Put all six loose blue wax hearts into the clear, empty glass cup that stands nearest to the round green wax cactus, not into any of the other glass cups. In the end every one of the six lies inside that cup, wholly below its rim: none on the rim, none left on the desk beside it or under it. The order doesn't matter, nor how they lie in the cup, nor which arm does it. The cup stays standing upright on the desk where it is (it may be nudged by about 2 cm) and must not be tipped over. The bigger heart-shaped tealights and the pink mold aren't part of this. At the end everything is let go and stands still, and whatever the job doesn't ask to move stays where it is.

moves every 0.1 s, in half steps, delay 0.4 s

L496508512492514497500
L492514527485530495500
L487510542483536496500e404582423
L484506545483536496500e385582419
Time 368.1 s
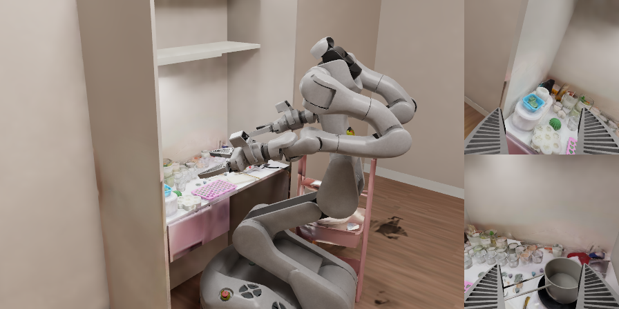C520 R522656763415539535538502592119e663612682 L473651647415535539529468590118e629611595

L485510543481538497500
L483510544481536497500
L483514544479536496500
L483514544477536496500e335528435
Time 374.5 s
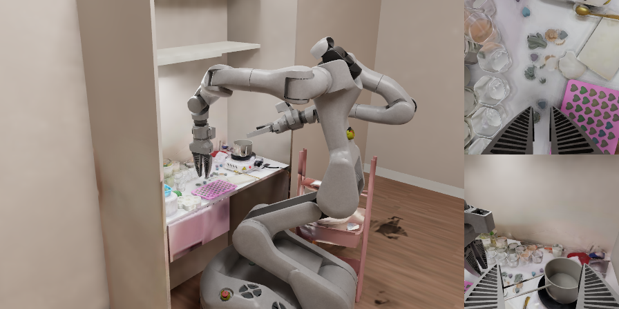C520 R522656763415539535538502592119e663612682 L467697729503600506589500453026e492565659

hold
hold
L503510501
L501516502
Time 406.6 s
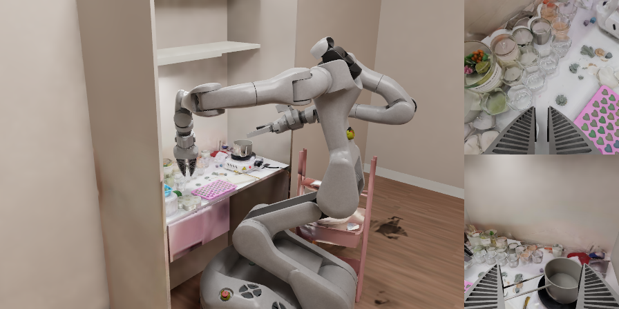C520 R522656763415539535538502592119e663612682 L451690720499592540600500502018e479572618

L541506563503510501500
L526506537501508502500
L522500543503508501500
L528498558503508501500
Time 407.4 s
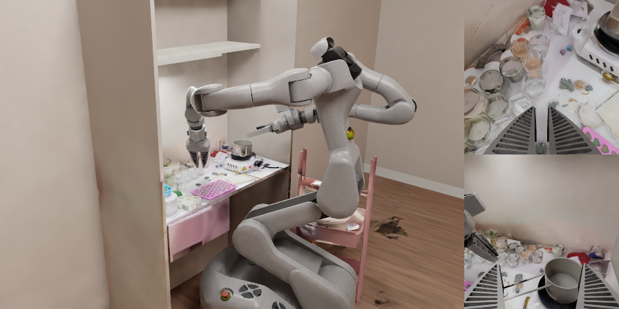C520 R522656763415539535538502592119e663612682 L463689742503590544600501491018e481576632

L538502571505510502500e521520552
L525502546503508503500e512518530
L526512543502508499500
L525518550503506501500
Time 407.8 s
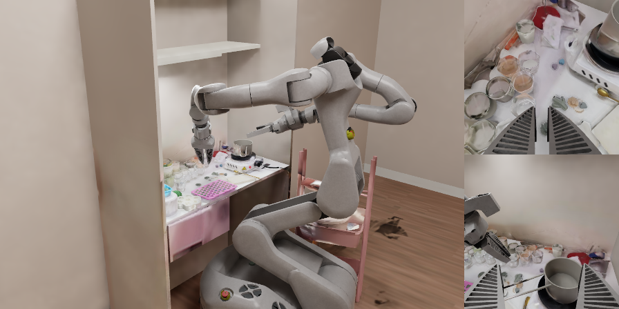C520 R522656763415539535538502592119e663612682 L469689753505589545599502486018e483577641

L530516559503508501500
L524514544503506501500
L516516534
L509520527
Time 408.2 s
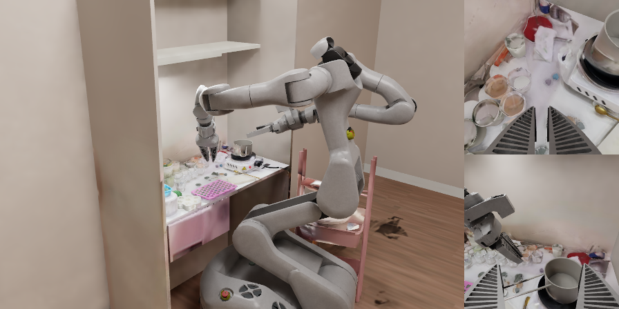C520 R522656763415539535538502592119e663612682 L474690763506588547598503482018e487579649

L506520521
L508516519
L506514515
L505510513
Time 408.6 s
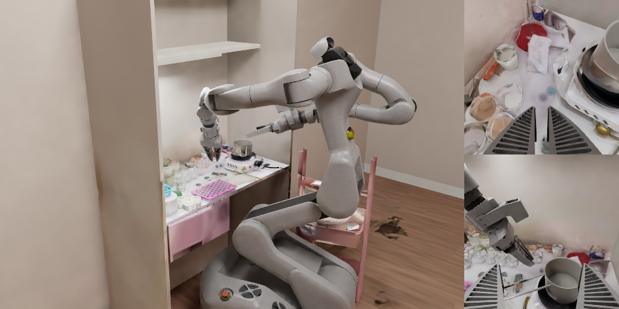C520 R522656763415539535538502592119e663612682 L478693771507588548598503480018e491581657

L503510512
L502510510
L504510509
L504508509
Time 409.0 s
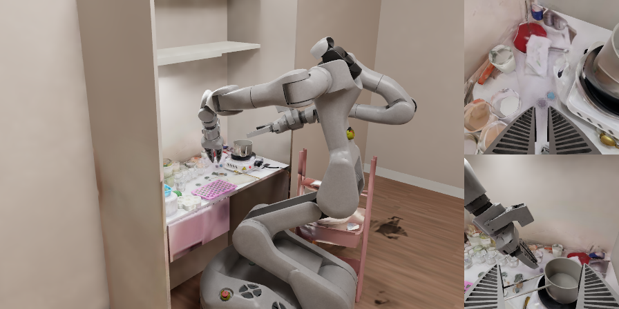C520 R522656763415539535538502592119e663612682 L479696774507588548598503480018e494583662

L500506506
L499502503
hold
hold
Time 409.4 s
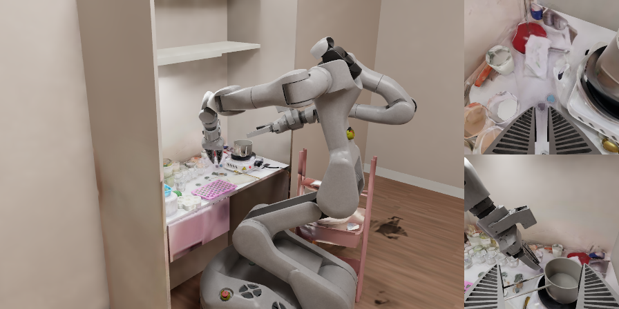C520 R522656763415539535538502592119e663612682 L480698776507588548598503480018e496584664

L500508506
L501514508
L504516509
L501514508
L502510506
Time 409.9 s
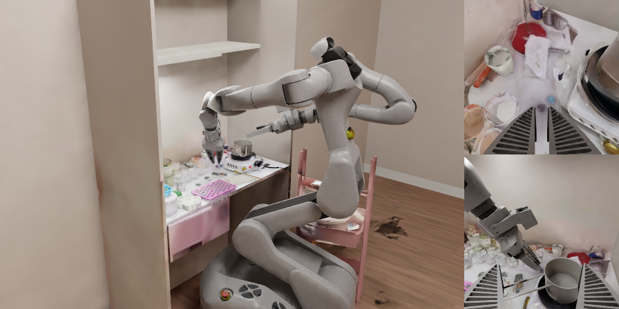C520 R522656763415539535538502592119e663612682 L480699777507588548598503479018e497584665

L502510506
L500510506
L502508506
L502506506
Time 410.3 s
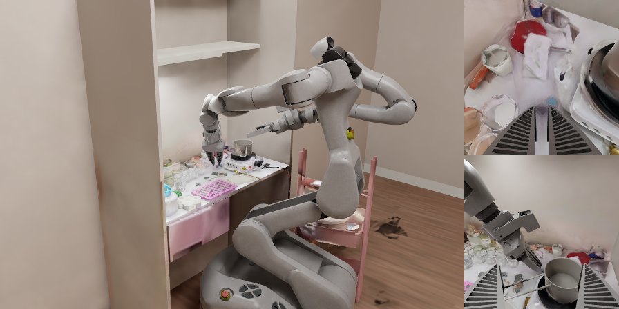C520 R522656763415539535538502592119e663612682 L480701778507588548598503479018e500585667

L502506504
L501504502
hold
hold
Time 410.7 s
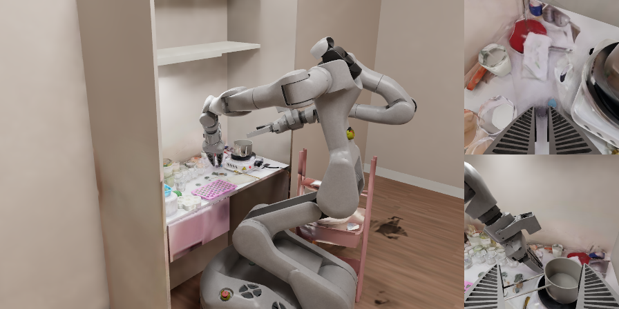C520 R522656763415539535538502592119e663612682 L480703779507588548598503479018e502586670

hold
L498502505
L496502510
L499500509
L502498506
hold
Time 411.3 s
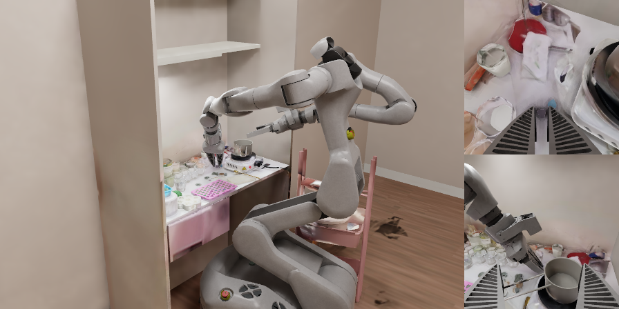C520 R522656763415539535538502592119e663612682 L480703779507588548598503479018e503586670

hold
hold
hold
L500500500500500500489
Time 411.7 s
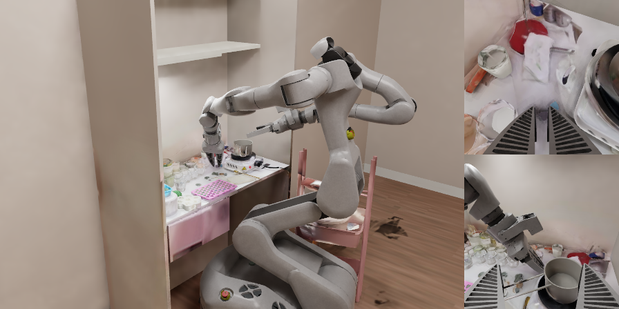C520 R522656763415539535538502592119e663612682 L480704781507588548598503479018e506586673

L500500500500500500489
L500500500500500500494
hold
hold
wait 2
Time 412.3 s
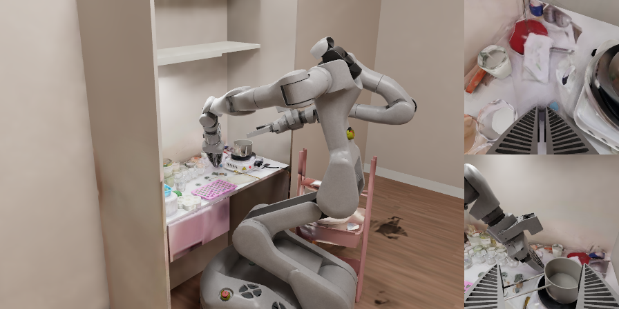C520 R522656763415539535538502592119e663612682 L480704781507588548598503479009e505586673

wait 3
L498486490
L494472481
L484458461
L477452449
L468458437498496501500
L464464433498492501500
L464468433500490500500
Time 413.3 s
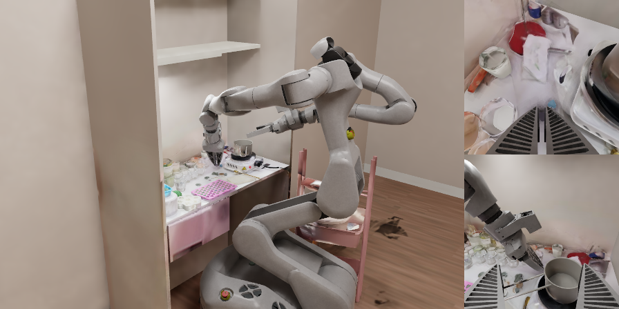C520 R522656763415539535538502592119e663612682 L480701778508587548597504478009e500585668

L463476431500490500500e461504419
L462482429499488498500
L463492424497488499500
L478496451497492499500
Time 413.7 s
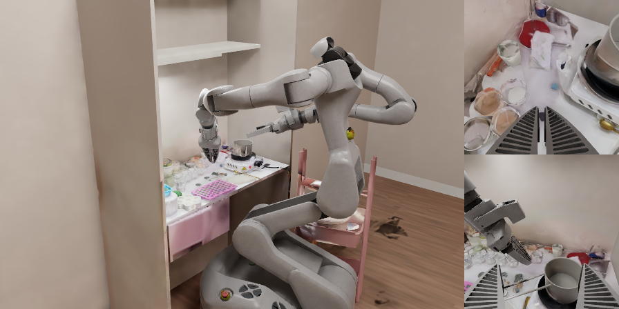C520 R522656763415539535538502592119e663612682 L475693768506588548598504481009e489581653

L477496453500494500500
L475496443500492500500
L464496428499488498500
L479498453499492498500
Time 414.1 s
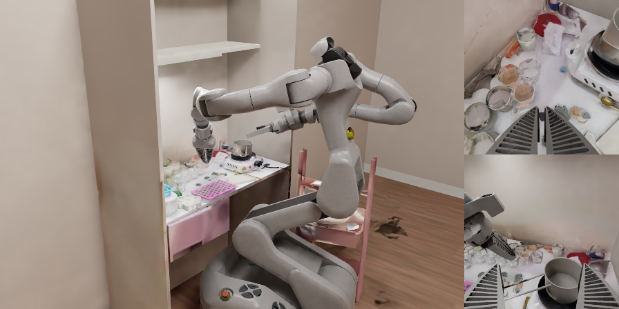C520 R522656763415539535538502592119e663612682 L468689755503588548599504487009e483582639

L477500453499492498500
L473500444499492498500
L462502429497490499500
L477500455499494498500e500512459
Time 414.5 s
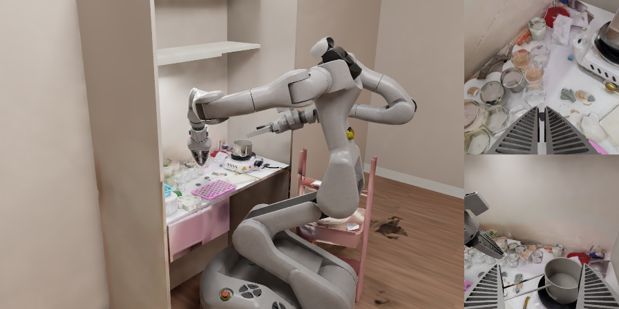C520 R522656763415539535538502592119e663612682 L463688745500587549600504492009e481582629

L477500455500492500500e502516458
L476508441497490499500
L465510426497490499500
L477502455500494500500
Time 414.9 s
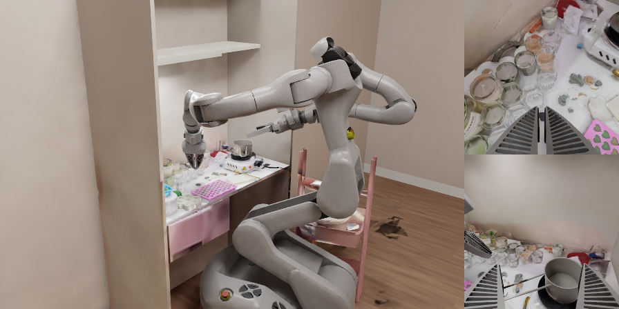C520 R522656763415539535538502592119e663612682 L457688736498587549600504497009e480582620

L479502459500494500500
L478502457502492499500
L472502453502492499500
L480502461500494500500
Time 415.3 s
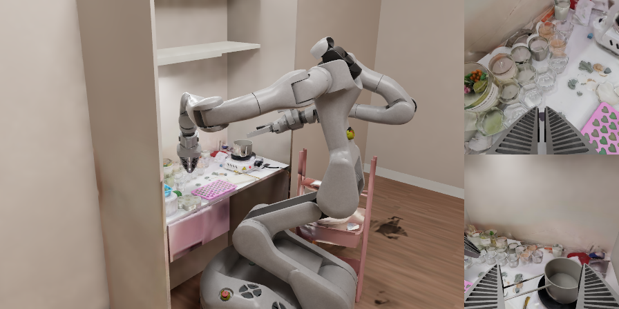C520 R522656763415539535538502592119e663612682 L451689725495588548600504503009e480583612

L487500473
L492504480
L491506482502498499500e505512485
L491508484e505512487
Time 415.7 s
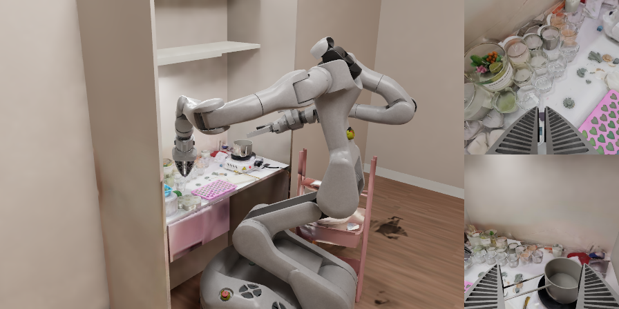C520 R522656763415539535538502592119e663612682 L446690717493588548600504507009e481583605

L497508486
L497506488
L495506489
L495506489
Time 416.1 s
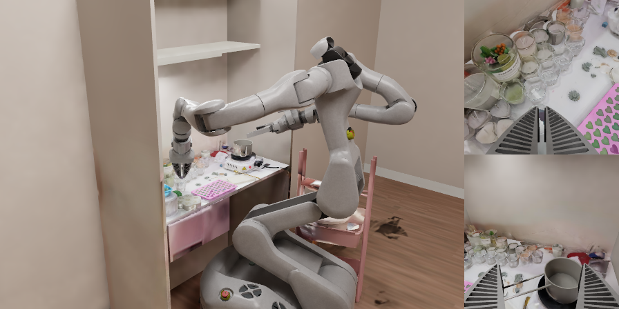C520 R522656763415539535538502592119e663612682 L444690713492587548600504509009e482583602

L495506489
L496504491
L498504494
hold
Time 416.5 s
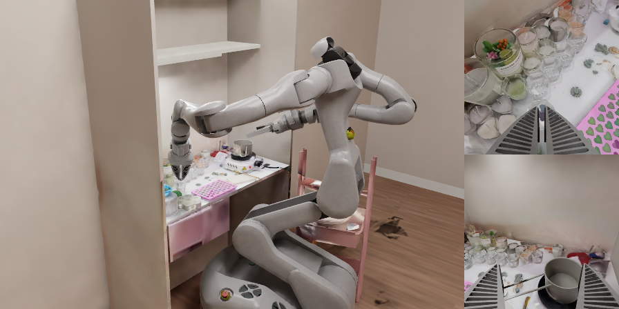C520 R522656763415539535538502592119e663612682 L443691711492587548600504509009e483584601

hold
hold
hold
L499500498498498501509
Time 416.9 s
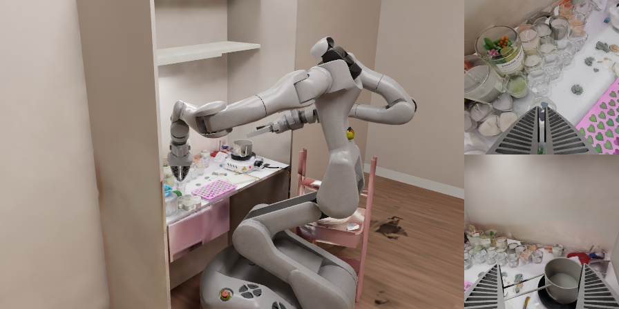C520 R522656763415539535538502592119e663612682 L443692710492587548600504509009e483584600

L500500500498498501509
L508490510499498498507
L515480522500496496500
L523482536498494496500
L530486548499494498500
L539494560498492496500
L545502562498492494500
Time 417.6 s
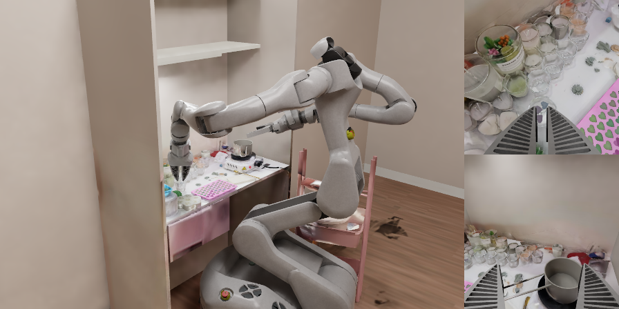C520 R522656763415539535538502592119e663612682 L443692710492588548599503511015e483584601

L542504554498494494500
L542504554498494496500
L541502559498492496500
L545504557498494494500
